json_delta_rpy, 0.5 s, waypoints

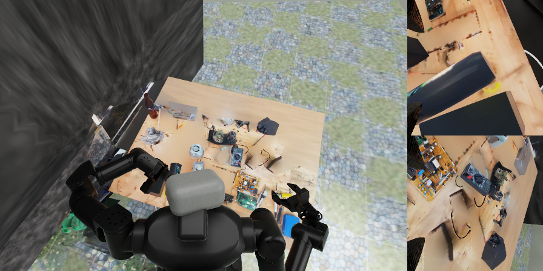R 268 -443 175, 75 30 -58, 37 -93 0, 92. L 328 141 132, 4 -25 -97, 63 76 -16, 92. Camera -46 -32 1394, 46 0 -89, -1 -100 0

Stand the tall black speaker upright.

{"left": {"position": {"x": 22.6, "y": 86.3, "z": 10.8}, "rotation": {"roll": 21.3, "pitch": 18.2, "yaw": 11.2}}}
